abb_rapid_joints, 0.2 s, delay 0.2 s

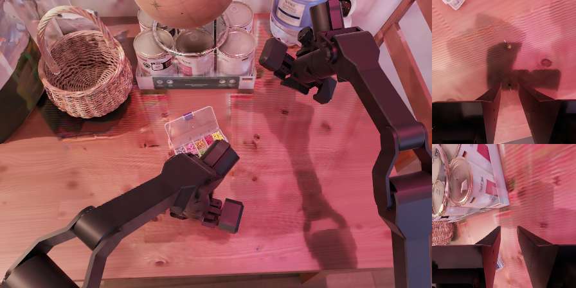R joints 8 142 134 -54 -20 35, 573 -157 118, 40 41 -82, -24 -82 -52, 23. L joints -42 119 81 -49 -1 -23, 293 44 15, 6 -2 -100, -32 -95 0, 24. Camera 53 17 788, 47 -2 -88, -5 -100 0
T_ROB_R: MoveAbsJ [8.4,141.5,134.3,-53.6,-20.2,34.8], vmax, fine, tool0;
T_ROB_R: g_MoveTo 23.1;
T_ROB_L: MoveAbsJ [-41.8,118.6,80.7,-48.6,-1.3,-23.1], vmax, fine, tool0;
T_ROB_L: g_MoveTo 23.9;

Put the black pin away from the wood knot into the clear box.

T_ROB_R: g_MoveTo 23.8;
T_ROB_L: MoveAbsJ [-41.8,119.1,79.9,-47.2,-1.3,-23.1], vmax, fine, tool0;
T_ROB_L: g_MoveTo 24.3;
